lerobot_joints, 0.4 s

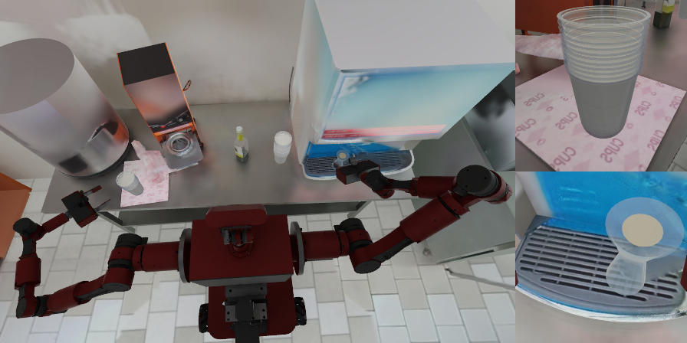R joints 68 56 -81 -137 20 28 125, 389 -480 238, 77 17 -62, 22 -98 0, 81. L joints 106 29 -107 -76 -145 70 94, 344 655 149, 63 -75 -17, -77 -64 0, 92. Camera -167 -42 1278, 46 -3 -89, -7 -100 0
{"right_j1.pos": 68.4, "right_j2.pos": 56.2, "right_j3.pos": -80.8, "right_j4.pos": -136.9, "right_j5.pos": 20.4, "right_j6.pos": 28.4, "right_j7.pos": 124.9, "right_grip.pos": 88, "left_j1.pos": 105.6, "left_j2.pos": 29.2, "left_j3.pos": -107.3, "left_j4.pos": -75.6, "left_j5.pos": -144.6, "left_j6.pos": 69.9, "left_j7.pos": 94.0, "left_grip.pos": 100}

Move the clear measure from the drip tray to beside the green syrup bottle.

{"right_j1.pos": 74.0, "right_j2.pos": 52.5, "right_j3.pos": -88.5, "right_j4.pos": -133.7, "right_j5.pos": 20.3, "right_j6.pos": 21.3, "right_j7.pos": 119.8, "right_grip.pos": 85, "left_j1.pos": 105.6, "left_j2.pos": 29.2, "left_j3.pos": -107.3, "left_j4.pos": -75.6, "left_j5.pos": -144.6, "left_j6.pos": 69.9, "left_j7.pos": 94.0, "left_grip.pos": 100}
